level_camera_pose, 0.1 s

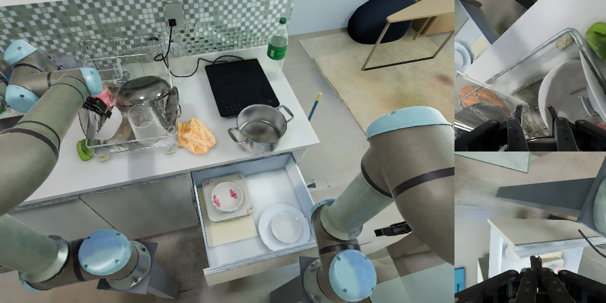R 550 906 258, -53 85 3, -81 -50 -32, 0. L -440 736 643, 37 92 13, -88 30 38, 36. Camera 949, 2 84 55, 100 -2 0
R638726314447585503419450468000 L390684411537592513412530538036

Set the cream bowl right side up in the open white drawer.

R638726314447585503419450469000 L390688412531594511410526535035
